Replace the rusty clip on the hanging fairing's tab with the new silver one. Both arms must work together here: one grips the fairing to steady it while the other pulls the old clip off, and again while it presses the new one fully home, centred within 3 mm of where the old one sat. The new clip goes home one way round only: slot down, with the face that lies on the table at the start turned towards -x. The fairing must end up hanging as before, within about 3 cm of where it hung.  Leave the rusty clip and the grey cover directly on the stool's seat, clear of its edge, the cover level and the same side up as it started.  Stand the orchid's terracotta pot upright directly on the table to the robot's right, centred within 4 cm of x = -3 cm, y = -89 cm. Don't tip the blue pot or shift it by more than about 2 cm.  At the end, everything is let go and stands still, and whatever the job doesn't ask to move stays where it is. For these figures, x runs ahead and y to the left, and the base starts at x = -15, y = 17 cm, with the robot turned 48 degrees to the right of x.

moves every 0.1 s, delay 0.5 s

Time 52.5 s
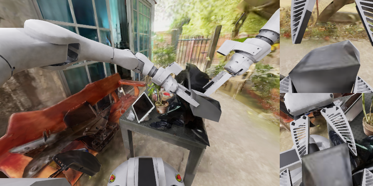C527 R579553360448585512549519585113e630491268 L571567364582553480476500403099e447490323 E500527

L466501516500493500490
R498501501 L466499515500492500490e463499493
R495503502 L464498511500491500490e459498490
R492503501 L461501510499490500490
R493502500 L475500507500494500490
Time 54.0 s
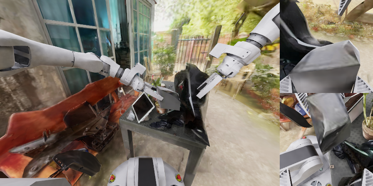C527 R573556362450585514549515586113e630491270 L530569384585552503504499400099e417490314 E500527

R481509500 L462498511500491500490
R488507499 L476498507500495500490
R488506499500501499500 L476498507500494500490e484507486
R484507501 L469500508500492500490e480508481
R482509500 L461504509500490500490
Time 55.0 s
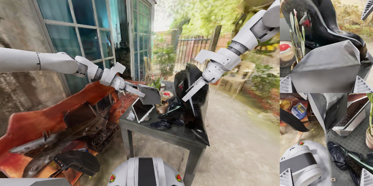C527 R559562366451585518551511585108e628491274 L501568392582552524529499404099e397492299 E500527

R487507499500500500495 L477499508501493500490
R482507501501500500495 L469500511500490500490
R480508501 L463501512500488500490
R480509501500500500500 L465500514500488500490
R480510501 L465500515500487500490
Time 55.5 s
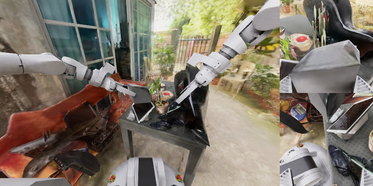C527 R553565367451585519551510585108e627490277 L487568396578553534540499409099e391494292 E500527

R481509500501500500500 L467500515500487500490
R481509500 L467501514499487499490
R479508500 L466501514499487499490
R480509501500499500500 L467501514500487500490
R481509501501500499494 L467501514500487500490
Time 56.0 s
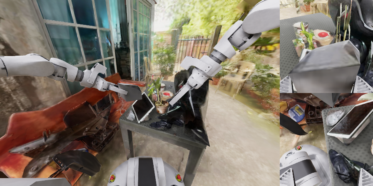C527 R545569368452585521552508585103e625489280 L472568402570553548556500417099e386496285 E500527

R480509500501500500494 L467501514500486500490
R480509500e495505512 L467502514500487500490
R480509500e494505514 L468502513500487499490
R481512499499500499500 L466502515499486499490
R482511500 L467502514499487500490
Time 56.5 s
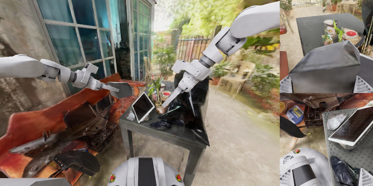C527 R537573370453585523552506585101e622488285 L455569410557553563574500433099e383498279 E500527

R480509500501500500500 L467502514500487500490
R480509501 L467501515500487500490
R480509500 L467501515500487500490
R482509500500500500495 L471500514500489500490
R484507500501500500495 L476500512500490500490
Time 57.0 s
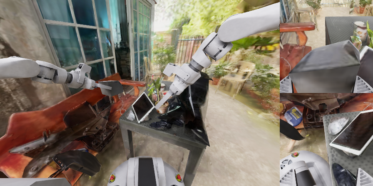C527 R528577372454585525552504585096e619488290 L438569418540553575588499453099e382499276 E500527

R486506499 L480500510500492500490
R488505499 L484500508500494499490
R490504499 L487499506501495499490
R493502499 L491499504501496500490
R494501499 L493500504500497500490
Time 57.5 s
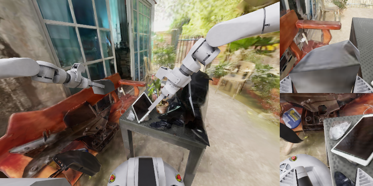C527 R520581374455585527553501585092e615488295 L423570426523553581596500473099e383499277 E500527

R493501499 L494500504500497500490
R493502499 L494499504
R494502499 L494499503500498499490
R494501499500501500500 L494499503500497499490
R494501499 L494499503500497500490
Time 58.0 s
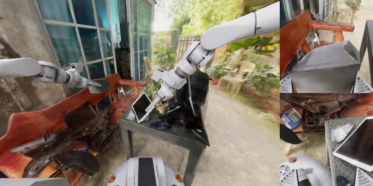C527 R516582374455585527552501585091e613488298 L416570429515553583598500483099e383499279 E500527

R494501498e500506503 L497499503e503494503
R496500498e501506503 L499499502e502494502
R501503497 L500491503
R501502498 L501494502
R501502498
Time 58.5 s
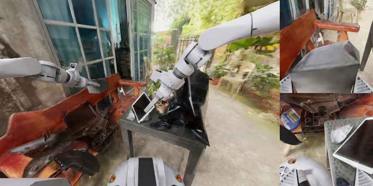C527 R515583375455585528553500585091e612488299 L412571430511553584599499487099e384498280 E500527

R501502498
hold
hold
hold
hold
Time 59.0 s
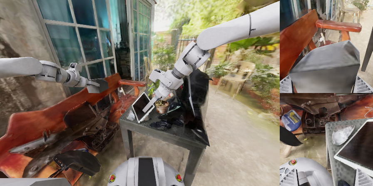C527 R513583375455585528553500585091e612489300 L412570431510553584599500488099e384497281 E500527

B499503506
B496506512
B493508517
B491511519
B489512519
B488513519
B487513520
B486513520
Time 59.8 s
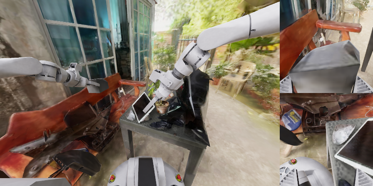C527 R513583375455585528553501585091e612489300 L412570431511553584599500488099e384497281 E500527

B486513520
B486513520
B486513520
B486513519
B486513519
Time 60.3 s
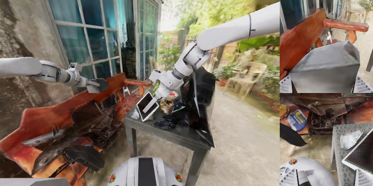C527 R510590374454585527551501586091e610495302 L407577428509553584599500490099e383503278 E500527

B486513519
B486513520
B486513520
B487513520
B487513520
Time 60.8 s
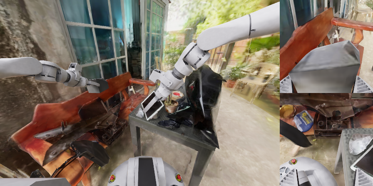C527 R513585374454585527551501586091e613490301 L411572428509553584599499490099e386498277 E500527

B487513520
B486513520
B486513520
B486513519
B486513519
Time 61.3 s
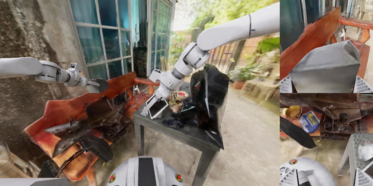C527 R511590372454585527551501586091e611496300 L408577426509553584600499490099e384504276 E500527

B486513519
B487513520
B487513520
B487513520
B486513520
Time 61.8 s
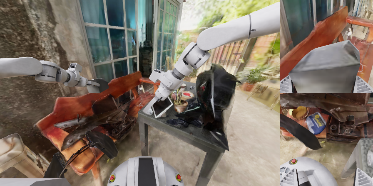C527 R510587375454585527551501586091e610493303 L407574429509553584600499490099e383501278 E500527

B486513520
B486513519
B486513520
B487513519
B487513520
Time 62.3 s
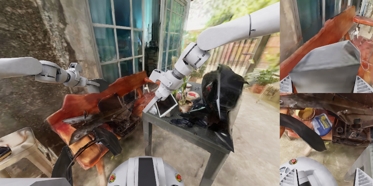C526 R509587376455585527552501586091e609492303 L407574431509553584599499490099e382500280 E500527

B487513520
B487513520
B487514520
B486514520
B486514520
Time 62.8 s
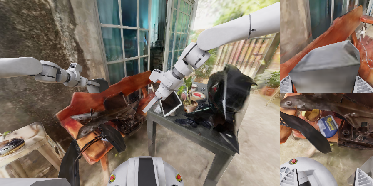C527 R511587376454585527552501586091e611492303 L408574430509553584599499490099e384500280 E500527

B486514519
B486513519
B487513519
B487513520
B487513520
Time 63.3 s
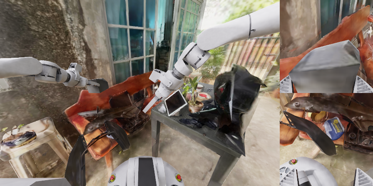C527 R510585379455585527552501585091e609491306 L408572434509553584599499489099e382499284 E500527

B487513520
B487514520
B487514519
B487514519
B487514520
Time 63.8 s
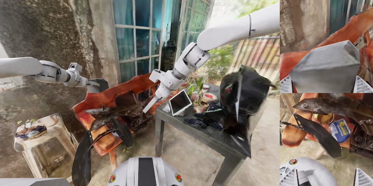C527 R510586376454585527551501586091e610492304 L407573430509553584600499490099e383500279 E500527

B487513520
B490510514
B492507508
B495505504
hold
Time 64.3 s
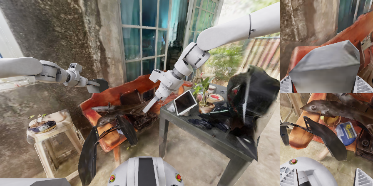C527 R513583378455585527552501586091e613488305 L410570433509553584599499490099e386496283 E500527

hold
hold
hold
hold
R496503501502500501500 L491502497500498500490
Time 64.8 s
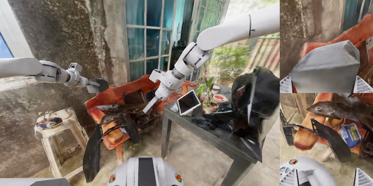C527 R510586376454585527552501586091e610491304 L408573431509553584599499490099e383499280 E500527

R492506502504500502500 L481504495500497500490
R488509503506500503500 L471506492500495500490
R487512504508501503500 L465507490500494500490
R486514502508501503500 L463508489500494501490
R485514501507501504500 L463508489500494501490
R485514502507501504500 L463508488500494500490
R486514502507501503500 L462508488500494500490
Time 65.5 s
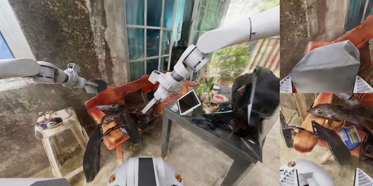C527 R508587377453583530552498586091e611493304 L403573430507553585600499493099e382500278 E500527

R491510500504500502500 L476489499502496501490
R490510500504500502500 L477479503504496501490
R487511503507501503500 L470497495501495501490
R485515500507500504500e500523506 L464496493502494500490
R490512498504500502500e501518504 L477490499503496500490
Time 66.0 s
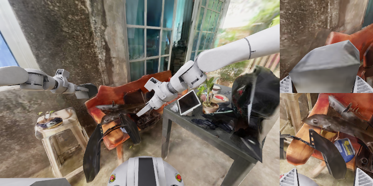C527 R501593379449575543554489583091e613500304 L386582422498555583600499503099e380504272 E500527

R490510500504501502500 L477486501503496500490
R486510503507501503500 L470497495501495500490
R483514500507500504500 L465502491501494500490
R489512497504500503500 L478494497502496500490
R489512497504500502500 L479494498502496500490
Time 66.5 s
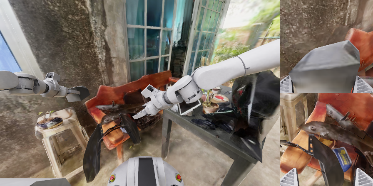C527 R496598380447568550555483582091e613507306 L372583419491555583599499512099e380503269 E500527

R486512501507500503500 L472505494501495500490
R484516500507500504500 L466509491501495500490
R491512498503500502500 L479505495501497500490
R490512498503500502500 L482514493500497500490
R487511502507501503500 L477520492501496500490
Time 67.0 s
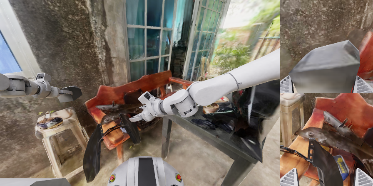C527 R491602381445561557558478579091e612515309 L360583416484554583598499519098e380502267 E500527

R484516499507501503500 L472526489500495500490
R490513497503500502500 L482518492500497500490
R490511497503500502500e494521501 L484517493499497500490
R489509501506500502500e493524501 L482518494500497500490
R489511499505500502500 L482519493499497500490
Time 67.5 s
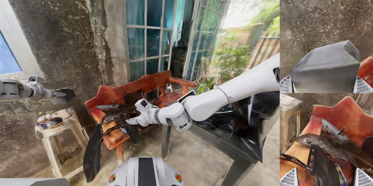C527 R484606383443550565560471575091e608524312 L346587413478553582596499527098e380503268 E500527

R491508499503500503500 L486518493
R491505499503500503500 L489513495499499500490e499508502
R493502500 L492509496e498508499
R494502499 L493516492498499500490
R494500500502500501500e500514496 L494512495
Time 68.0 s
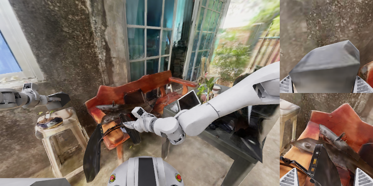C527 R480610383442543570562467571091e604534314 L337594410473552581595499532098e380505270 E500527

R495500500503500501500e501517494 L495506498500499501490
R500507499 L495505498
R499505501501500500500 L495505498
R497501502502500501500 L495505499500499500490
R496500500 L496504499
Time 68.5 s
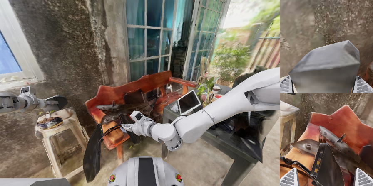C527 R476613383441538572563465569091e601540315 L331600408471553580594499535098e380508272 E500527

R496499499e501509496 L497503499e499505498
R497497500e502508496 Le499504497
R501503499 L499509495
L500506497
L500502499
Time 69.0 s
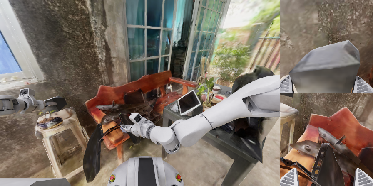C527 R476615384442536573564464568091e601545313 L329602407470553579593499536098e380508273 E500527

L500502499
hold
hold
hold
hold
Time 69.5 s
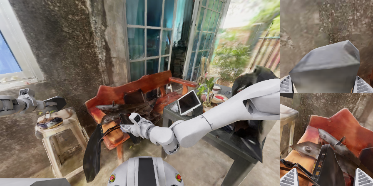C527 R475615384442535573564465568091e601547312 L328602407469553579593499537098e380509274 E500527

R497501503 L499507503500498500505
R495502506 L498514506500497500500
R491505510 L497525510500496500500
R489508514e490514500 L495534510499495500500
R492506509e494514498 L498528505498497501500
R493511507 L499526500
R489510513 L498525501
R487508514 L500524500
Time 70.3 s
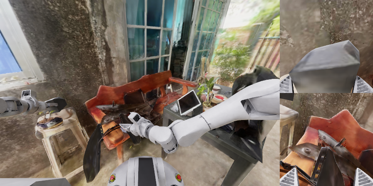C527 R474614385441534573564464568091e600548313 L328605409468553579592499538098e381509277 E500527

R489507511 L501521499
R490505509e492512498 L500513500
R492504507e493512497 L500508500
R497508502 L499502500
R497504502
